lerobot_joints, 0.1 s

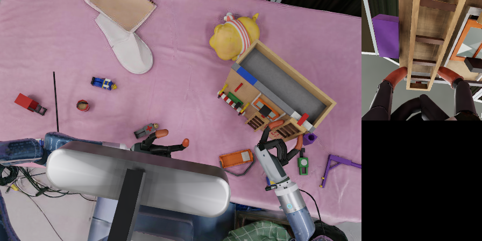R joints 22 -71 5 -93 79 -75 63, 417 -290 258, 86 -44 26, 48 86 -15, 46, tips 29 98 122, 23 136 141, 4 69 73, -14 77 67, -32 79 67. L joints -51 -84 -8 -80 -43 -53 -38, 337 0 260, 54 -58 62, -9 -77 -64, 59, tips -17 84 130, -3 136 152, 7 71 81, 25 77 72, 45 80 77. Camera 228 -36 1111, 18 4 -98, 20 -98 0
{"right_j1.pos": 22.2, "right_j2.pos": -71.1, "right_j3.pos": 4.6, "right_j4.pos": -93.4, "right_j5.pos": 78.7, "right_j6.pos": -75.3, "right_j7.pos": 63.1, "right_grip.pos": 45, "right_thumb_x.pos": 28.6, "right_thumb_y.pos": 97.6, "right_thumb_z.pos": 121.9, "right_index_x.pos": 22.6, "right_index_y.pos": 136.2, "right_index_z.pos": 140.6, "right_middle_x.pos": 3.6, "right_middle_y.pos": 68.9, "right_middle_z.pos": 73.3, "right_ring_x.pos": -13.6, "right_ring_y.pos": 77.4, "right_ring_z.pos": 67.5, "right_little_x.pos": -32.5, "right_little_y.pos": 79.4, "right_little_z.pos": 67.4, "left_j1.pos": -50.9, "left_j2.pos": -84.3, "left_j3.pos": -7.7, "left_j4.pos": -79.7, "left_j5.pos": -42.6, "left_j6.pos": -53.0, "left_j7.pos": -38.4, "left_grip.pos": 60, "left_thumb_x.pos": -16.5, "left_thumb_y.pos": 83.8, "left_thumb_z.pos": 129.5, "left_index_x.pos": -3.4, "left_index_y.pos": 135.7, "left_index_z.pos": 151.7, "left_middle_x.pos": 7.0, "left_middle_y.pos": 71.4, "left_middle_z.pos": 80.7, "left_ring_x.pos": 24.7, "left_ring_y.pos": 76.8, "left_ring_z.pos": 71.6, "left_little_x.pos": 45.1, "left_little_y.pos": 79.7, "left_little_z.pos": 77.1}

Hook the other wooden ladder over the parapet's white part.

{"right_j1.pos": 21.9, "right_j2.pos": -71.4, "right_j3.pos": 4.4, "right_j4.pos": -93.2, "right_j5.pos": 78.4, "right_j6.pos": -75.4, "right_j7.pos": 63.0, "right_grip.pos": 0, "right_thumb_x.pos": 28.7, "right_thumb_y.pos": 97.2, "right_thumb_z.pos": 122.2, "right_index_x.pos": 22.6, "right_index_y.pos": 136.1, "right_index_z.pos": 140.6, "right_middle_x.pos": 3.6, "right_middle_y.pos": 68.9, "right_middle_z.pos": 73.3, "right_ring_x.pos": -13.6, "right_ring_y.pos": 77.4, "right_ring_z.pos": 67.5, "right_little_x.pos": -32.5, "right_little_y.pos": 79.4, "right_little_z.pos": 67.3, "left_j1.pos": -50.9, "left_j2.pos": -84.3, "left_j3.pos": -7.7, "left_j4.pos": -79.7, "left_j5.pos": -42.6, "left_j6.pos": -53.0, "left_j7.pos": -38.4, "left_grip.pos": 67, "left_thumb_x.pos": -16.5, "left_thumb_y.pos": 84.0, "left_thumb_z.pos": 129.3, "left_index_x.pos": -3.4, "left_index_y.pos": 135.3, "left_index_z.pos": 151.7, "left_middle_x.pos": 7.0, "left_middle_y.pos": 71.4, "left_middle_z.pos": 80.7, "left_ring_x.pos": 24.7, "left_ring_y.pos": 76.8, "left_ring_z.pos": 71.7, "left_little_x.pos": 45.1, "left_little_y.pos": 79.7, "left_little_z.pos": 77.1}
